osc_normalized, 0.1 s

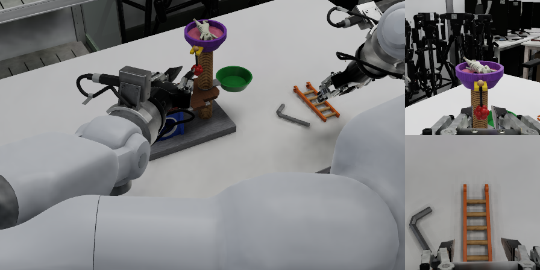R 486 -284 50, 53 -5 -85, -8 -100 1, 56. L 536 32 202, 62 -76 -20, -78 -63 -1, 22. Camera -211 454 807, 64 -39 -66, -52 -85 0

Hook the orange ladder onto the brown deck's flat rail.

[0.003, 0.002, 0.004, 0.000, 0.000, 0.000, -0.28, 0.000, 0.000, 0.000, 0.000, 0.000, 0.000, 0.50]
